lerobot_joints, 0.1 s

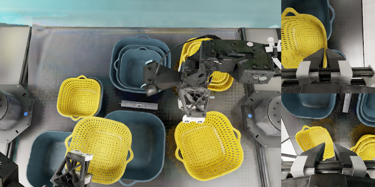R joints -7 0 13 13 80 -9, 4 -122 191, -22 -1 -97, 97 -1 -22, 20. L joints -38 3 13 17 68 -30, -189 125 176, 15 -26 -95, -96 20 -21, 2. Camera -129 12 716, 29 -2 -96, 2 -100 3
{"right_j1.pos": -7.5, "right_j2.pos": 0.1, "right_j3.pos": 12.7, "right_j4.pos": 13.2, "right_j5.pos": 79.8, "right_j6.pos": -9.3, "right_grip.pos": 32, "left_j1.pos": -37.9, "left_j2.pos": 2.9, "left_j3.pos": 12.9, "left_j4.pos": 17.5, "left_j5.pos": 68.1, "left_j6.pos": -29.9, "left_grip.pos": 3}

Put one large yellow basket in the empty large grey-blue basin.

{"right_j1.pos": -8.9, "right_j2.pos": -3.7, "right_j3.pos": 19.9, "right_j4.pos": 13.4, "right_j5.pos": 78.1, "right_j6.pos": -16.9, "right_grip.pos": 33, "left_j1.pos": -43.5, "left_j2.pos": -0.5, "left_j3.pos": 18.2, "left_j4.pos": 18.0, "left_j5.pos": 69.9, "left_j6.pos": -37.9, "left_grip.pos": 0}
